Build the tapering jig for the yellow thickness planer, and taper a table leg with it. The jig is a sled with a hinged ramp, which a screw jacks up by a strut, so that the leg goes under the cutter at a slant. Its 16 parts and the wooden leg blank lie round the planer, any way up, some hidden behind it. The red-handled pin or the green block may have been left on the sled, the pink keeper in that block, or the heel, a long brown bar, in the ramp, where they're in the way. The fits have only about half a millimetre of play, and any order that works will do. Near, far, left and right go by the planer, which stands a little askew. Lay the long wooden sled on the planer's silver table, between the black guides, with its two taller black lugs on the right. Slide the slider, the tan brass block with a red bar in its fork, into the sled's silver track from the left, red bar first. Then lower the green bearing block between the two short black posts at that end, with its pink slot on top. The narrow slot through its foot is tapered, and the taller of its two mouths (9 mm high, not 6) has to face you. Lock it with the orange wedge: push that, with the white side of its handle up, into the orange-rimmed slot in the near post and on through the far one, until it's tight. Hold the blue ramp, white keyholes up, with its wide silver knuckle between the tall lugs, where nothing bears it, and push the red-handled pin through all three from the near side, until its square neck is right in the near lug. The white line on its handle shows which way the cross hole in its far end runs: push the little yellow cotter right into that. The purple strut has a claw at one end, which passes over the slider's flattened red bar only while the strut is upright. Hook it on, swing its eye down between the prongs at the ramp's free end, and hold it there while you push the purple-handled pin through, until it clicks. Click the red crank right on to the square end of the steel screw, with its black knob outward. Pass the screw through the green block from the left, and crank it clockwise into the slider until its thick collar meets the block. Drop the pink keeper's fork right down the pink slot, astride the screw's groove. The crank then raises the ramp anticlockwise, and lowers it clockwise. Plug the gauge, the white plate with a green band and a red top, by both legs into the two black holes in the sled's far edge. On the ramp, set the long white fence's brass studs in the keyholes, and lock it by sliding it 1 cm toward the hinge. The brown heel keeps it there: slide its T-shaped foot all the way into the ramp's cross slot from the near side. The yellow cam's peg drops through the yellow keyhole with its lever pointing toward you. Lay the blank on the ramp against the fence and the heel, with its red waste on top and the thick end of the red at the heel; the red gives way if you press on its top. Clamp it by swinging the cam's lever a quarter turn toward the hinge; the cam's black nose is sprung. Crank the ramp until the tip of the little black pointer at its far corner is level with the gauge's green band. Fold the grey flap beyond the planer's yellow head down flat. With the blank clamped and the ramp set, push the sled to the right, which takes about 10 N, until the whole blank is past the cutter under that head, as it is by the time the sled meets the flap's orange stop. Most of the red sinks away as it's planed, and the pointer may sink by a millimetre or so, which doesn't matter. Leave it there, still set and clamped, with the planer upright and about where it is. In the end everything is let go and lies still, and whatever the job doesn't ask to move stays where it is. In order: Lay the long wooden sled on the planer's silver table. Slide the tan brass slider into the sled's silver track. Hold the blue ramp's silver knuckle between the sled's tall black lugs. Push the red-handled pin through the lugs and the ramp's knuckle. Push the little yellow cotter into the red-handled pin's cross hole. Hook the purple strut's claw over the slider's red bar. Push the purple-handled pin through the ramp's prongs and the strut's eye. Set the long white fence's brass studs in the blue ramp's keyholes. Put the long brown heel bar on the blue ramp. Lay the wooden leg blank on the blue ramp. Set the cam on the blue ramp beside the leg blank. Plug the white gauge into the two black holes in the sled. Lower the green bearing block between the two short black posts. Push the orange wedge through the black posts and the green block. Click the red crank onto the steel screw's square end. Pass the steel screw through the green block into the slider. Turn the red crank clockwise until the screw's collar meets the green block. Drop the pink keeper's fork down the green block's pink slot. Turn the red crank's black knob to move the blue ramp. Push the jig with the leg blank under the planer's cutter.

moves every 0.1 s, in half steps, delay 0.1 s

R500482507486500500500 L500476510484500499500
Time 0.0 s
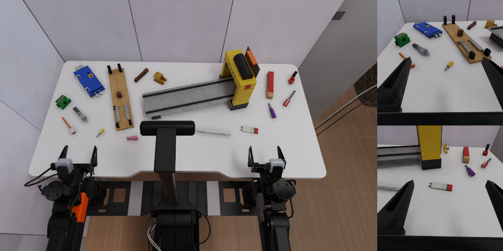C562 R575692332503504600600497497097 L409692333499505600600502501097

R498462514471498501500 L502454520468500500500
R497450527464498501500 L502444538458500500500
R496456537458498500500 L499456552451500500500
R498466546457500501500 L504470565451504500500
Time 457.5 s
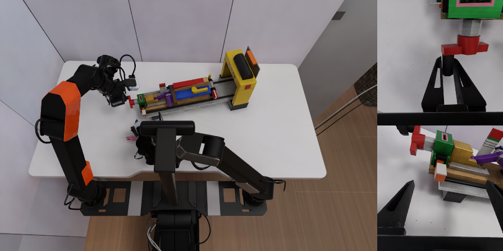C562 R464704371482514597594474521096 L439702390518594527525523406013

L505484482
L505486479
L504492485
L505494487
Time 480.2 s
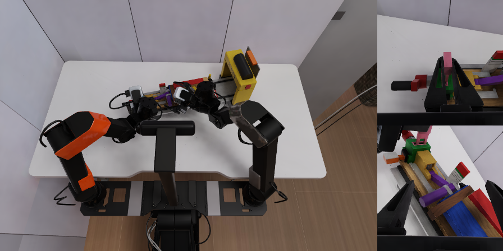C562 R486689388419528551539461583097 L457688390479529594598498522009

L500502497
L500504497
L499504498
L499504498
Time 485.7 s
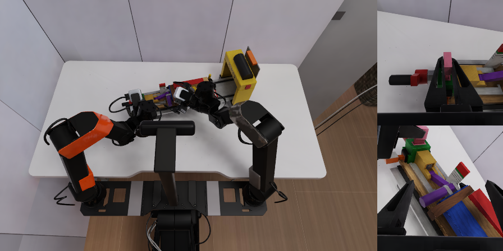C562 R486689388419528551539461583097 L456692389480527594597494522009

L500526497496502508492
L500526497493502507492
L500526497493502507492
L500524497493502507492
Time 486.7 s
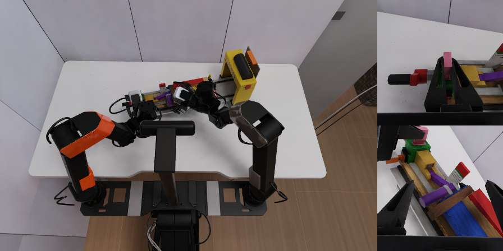C562 R486689388419528551539461583097 L456692389480526595597494522009

L500522497492502506492
L500522497493502507492
L500522497495502506492
L500520497495502506492
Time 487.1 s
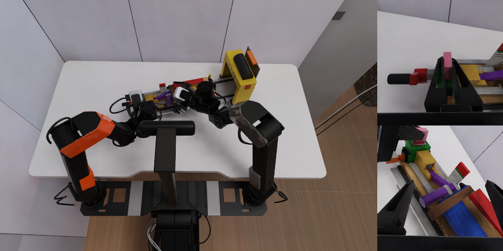C562 R486689388419528551539461583097 L456693390480527594597495522009

L500516497495502503492
L499512498
L499508498
L499508498
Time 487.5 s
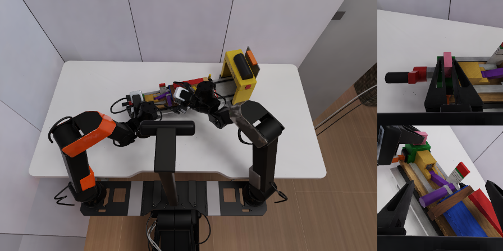C562 R486689388419528551539461583097 L456694390480528594598496521009

L499506498
L499506498
L499506498
L499506498
L499508498
L499506498
L499506498
L499508498
L499506498498500504516
L499506498498500504516
L497504500500498503511
L503496500
L504496502
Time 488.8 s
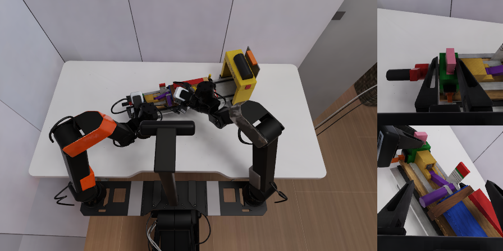C562 R486689388419528551539461583097 L456696389479529593598499522023

L503496500
L503496500
L503496500
L503496500
L503496500
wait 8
R502496499501512504500 L502490479
R503494498502526510500 L509482457
R501492492505528514500 L511480453496508508500
R503492491506526515500 L511478463493516515500
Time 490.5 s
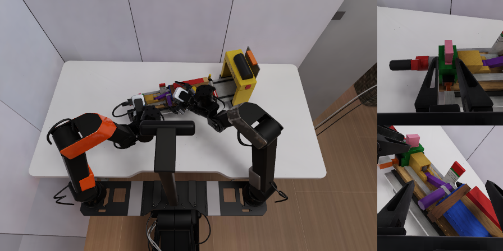C562 R486688388425522563553462576097 L458696383480531593598503520023

R503492493506526515500 L500478476489520520511
R501494492505526514500 L491478484489520520511
R501496492504526512500 L483476493489518520506
R501496492504526512500 L478478496489518520500
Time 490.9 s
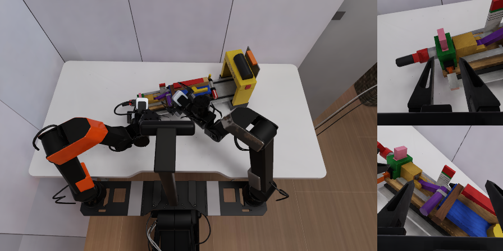C562 R487685388438511577571466562097 L458696379489538592597523502033

R498500494501514509500 L471478501489518520500
R497506495 L470476502491520518500
R500506500 L465478502491520518500
L461480503491520516500
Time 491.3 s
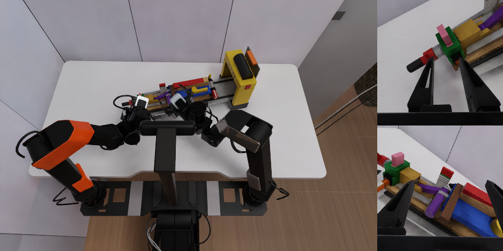C562 R487685386442508581575468557097 L455695378497547588590540481033

L458480503491520516500
L457480501494520516500
L460478501496522515500
L460480501496524515500
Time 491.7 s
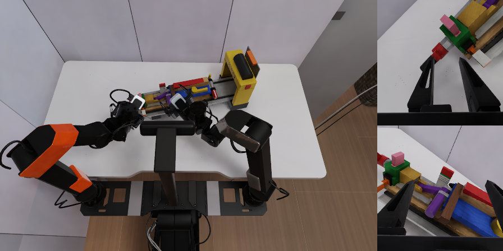C562 R487685386442508581575468558097 L449695377507556583577550460033

L460480501499524516500
L460480501500524514500
L464482501502524513500
L465482502505524514500
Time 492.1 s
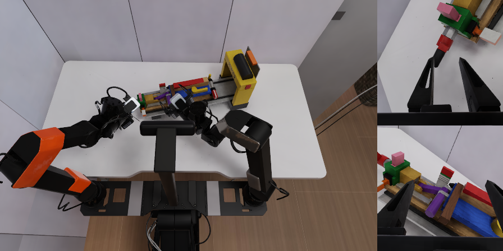C562 R487685386442509581575468558097 L444695376517561577558557442033

L471486503505526514500
L473488507506526513500
L478490510508526514500
L479492512508526514500
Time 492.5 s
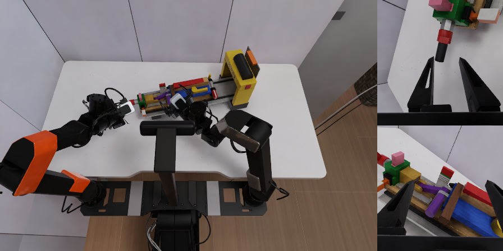C562 R487685386442509581575468558097 L441695376527563573536563431033

L486496515506524513500
L489498520508520511500
L492500520507516510500
L491498516505506504500
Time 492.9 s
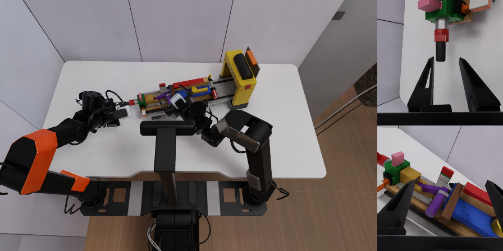C562 R487685386442509581575468558097 L440697376535565568517567428033

L494492512
L494490509
L496490508
L496490508
L496490508
